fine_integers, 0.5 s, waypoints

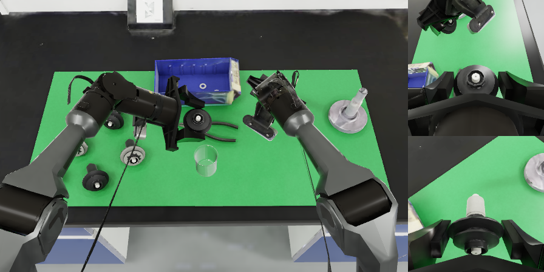R 517 -183 125, 51 -24 -83, -58 -81 -13, 64. L 419 17 182, 12 -75 -65, -98 -1 -18, 65. Camera -2 -5 849, 50 1 -87, 0 -100 -1
51743,-18315,12466,27847,-9548,9053,6373,41926,1666,18209,16941,-18298,9626,6483

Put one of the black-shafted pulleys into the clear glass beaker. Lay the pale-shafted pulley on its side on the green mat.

52758,-20581,12154,27050,-7634,9701,2310,41172,288,19686,16982,-16431,9528,2408
